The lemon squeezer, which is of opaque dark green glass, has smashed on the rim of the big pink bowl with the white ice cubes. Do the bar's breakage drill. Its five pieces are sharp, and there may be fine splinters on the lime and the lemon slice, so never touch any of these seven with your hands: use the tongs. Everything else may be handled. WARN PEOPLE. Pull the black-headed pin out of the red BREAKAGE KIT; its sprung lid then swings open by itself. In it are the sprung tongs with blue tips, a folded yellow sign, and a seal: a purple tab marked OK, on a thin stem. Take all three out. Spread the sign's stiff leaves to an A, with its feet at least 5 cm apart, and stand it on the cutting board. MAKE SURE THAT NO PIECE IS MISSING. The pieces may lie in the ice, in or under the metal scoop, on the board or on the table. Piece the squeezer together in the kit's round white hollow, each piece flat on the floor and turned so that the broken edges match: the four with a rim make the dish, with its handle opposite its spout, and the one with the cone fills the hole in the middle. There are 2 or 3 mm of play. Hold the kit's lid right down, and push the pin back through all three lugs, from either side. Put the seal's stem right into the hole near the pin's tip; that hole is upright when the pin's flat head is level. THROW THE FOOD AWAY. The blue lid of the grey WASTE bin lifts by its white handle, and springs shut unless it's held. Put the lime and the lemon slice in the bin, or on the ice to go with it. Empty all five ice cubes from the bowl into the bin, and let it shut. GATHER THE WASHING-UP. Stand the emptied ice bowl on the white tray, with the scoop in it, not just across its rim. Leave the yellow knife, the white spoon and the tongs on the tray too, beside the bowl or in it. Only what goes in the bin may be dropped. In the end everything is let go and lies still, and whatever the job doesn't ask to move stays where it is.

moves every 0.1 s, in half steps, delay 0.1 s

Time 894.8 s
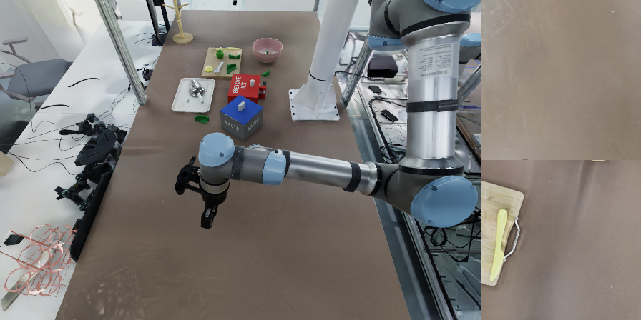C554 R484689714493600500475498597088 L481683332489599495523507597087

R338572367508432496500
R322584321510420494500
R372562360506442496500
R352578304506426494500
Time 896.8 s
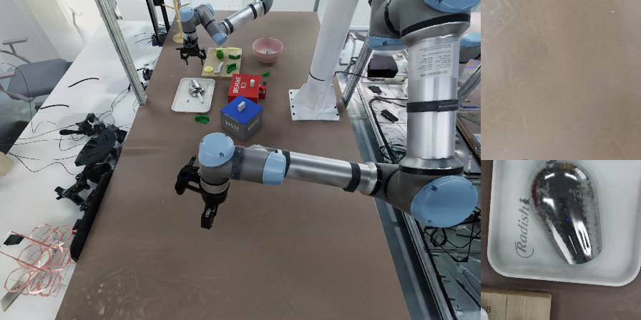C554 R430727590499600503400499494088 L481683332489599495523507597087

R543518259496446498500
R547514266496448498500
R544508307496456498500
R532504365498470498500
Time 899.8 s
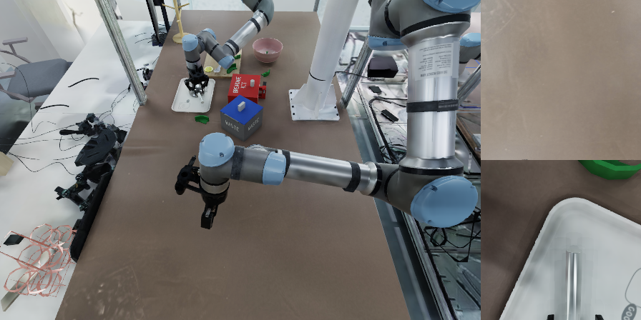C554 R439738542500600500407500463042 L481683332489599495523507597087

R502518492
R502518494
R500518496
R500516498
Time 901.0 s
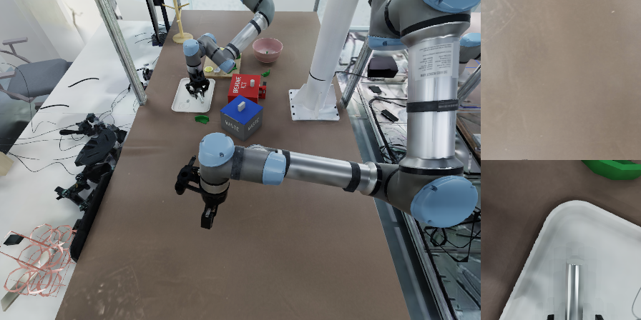C554 R440743540500600500407500463042 L481683332489599495523507597087

R500510502
R500510502
R500510502
R500510500
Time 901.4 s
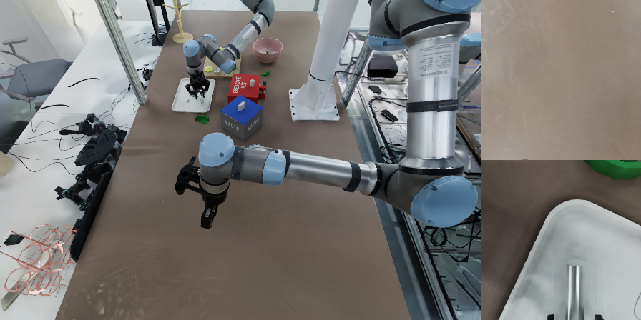C554 R440744540500600500407500463042 L481683332489599495523507597087

R498510500
R498508500
R498506502
R500504502
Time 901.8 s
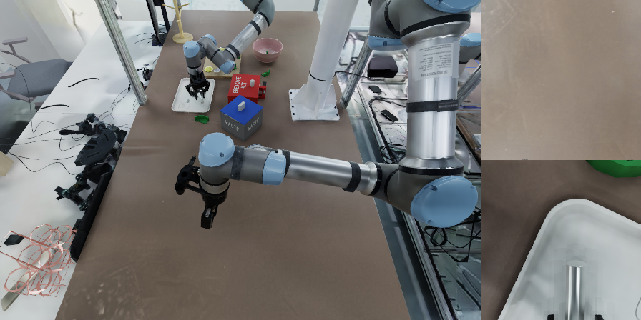C554 R440745540500600500407500463042 L481683332489599495523507597087

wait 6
R500504502
R500504502
hold
hold
hold
hold
hold
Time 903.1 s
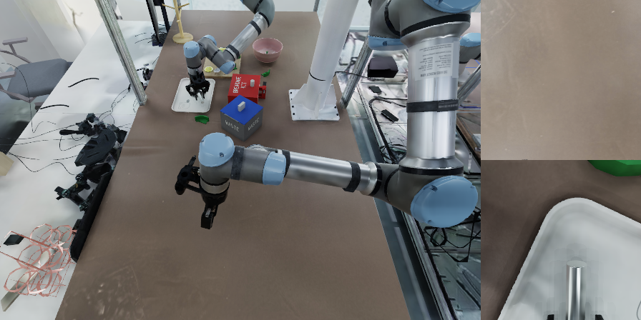C554 R440745541500600500407500463042 L481683332489599495523507597087

hold
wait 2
R500498498500500500460
R500498498500500500460
R500498498500500500460
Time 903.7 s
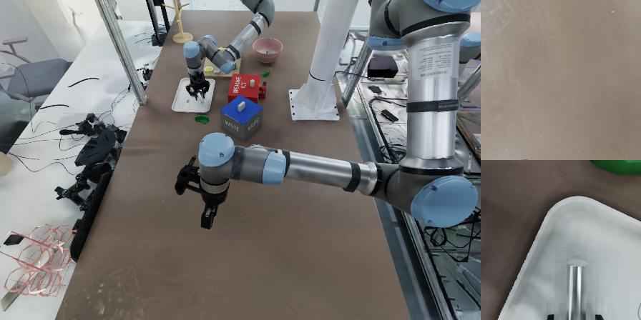C554 R440745541500600500407500463042 L481683332489599495523507597087

R500498498500500500460
R500498498500500500474
R500498500500502500483
R500498500500500500483
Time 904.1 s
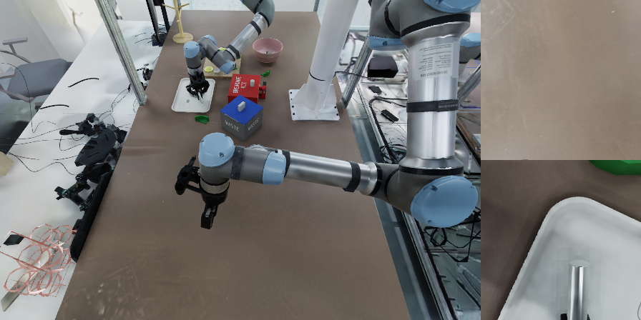C554 R440745540500600500407500463018 L481683332489599495523507597087

R500498500500500500483
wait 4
R498488500
R498476500
R498476502
R498470504
R496464508
R496460508
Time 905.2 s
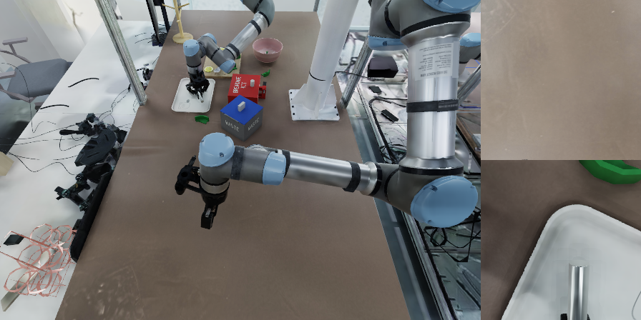C554 R440742539500600500407500463018 L481683332489599495523507597087

R496460508
R496458508
R496460508
R496470508
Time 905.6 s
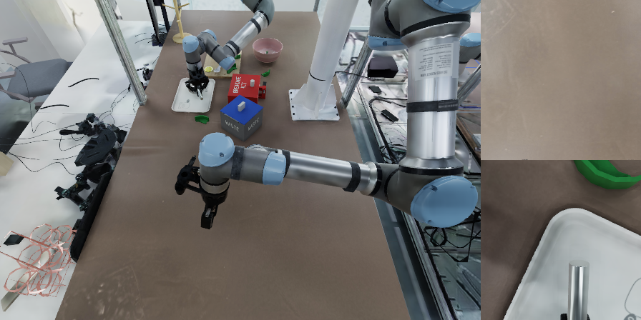C554 R440737540500600500407500463018 L481683332489599495523507597087

R496480508
R496488508
R496494508
R496498506
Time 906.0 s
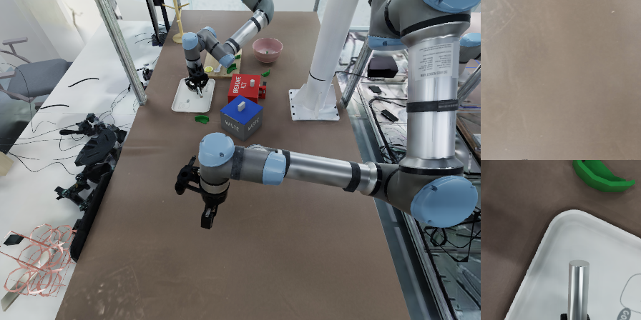C554 R440734540500600500407500463018 L481683332489599495523507597087

R498502506
R498502504
R498504504
R498504504
R498504504
R498504504
R498504504
R498504504
R498502504
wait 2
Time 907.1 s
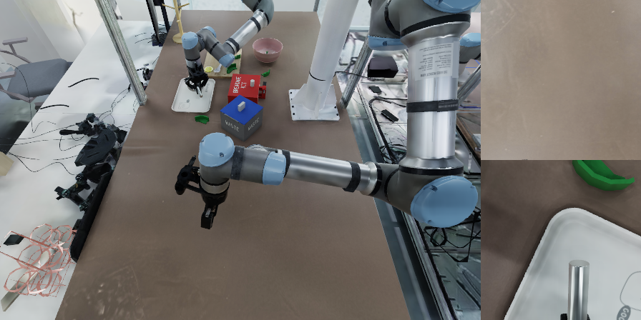C554 R440734540500600500407500463018 L481683332489599496523507597087

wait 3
R483506545500504500490
R443518658502514500490
R403528805502526500490
R411524783502524500490
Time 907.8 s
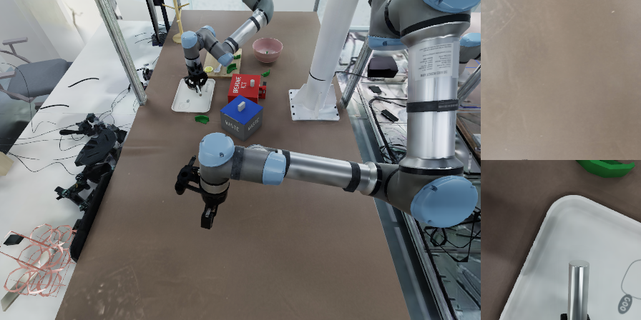C554 R437735547500600500406500465018 L481683332489599496523507597087

R433516724500520500490
R435512786500524500490
R455506719498518500490
R455502788498524500490
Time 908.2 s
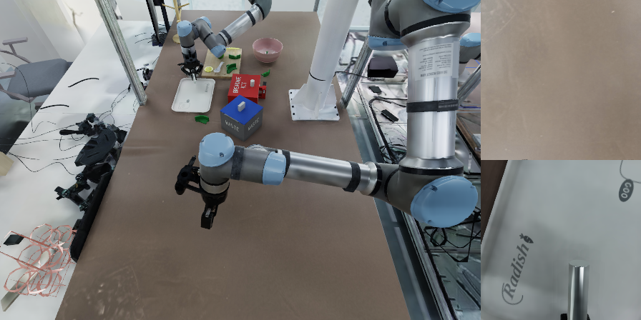C554 R427738581500600501403501475018 L481683332489599496523507597087

R469500723498520500490
R478498707498518500490
R488498640498512500490
R495498588500508500490
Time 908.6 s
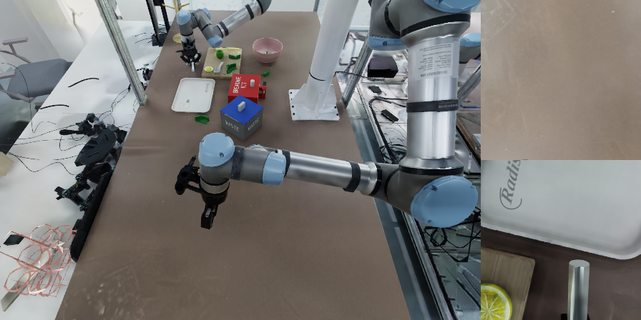C554 R423738610501600500401501483018 L481683332489599496523507597087

R497498548
R499498522
R498498510
R500498504
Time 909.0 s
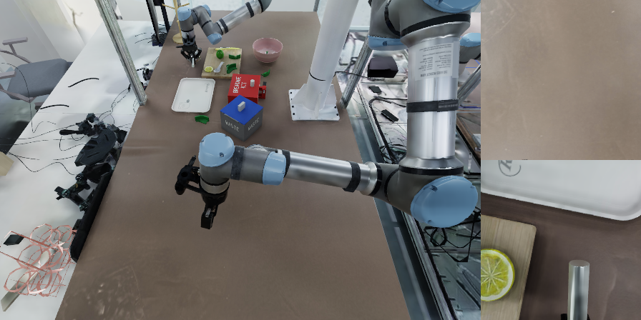C554 R422738618501600500401501486018 L481683332489599496523507597087

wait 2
R500506498
R500512498
R500516498
R500518496
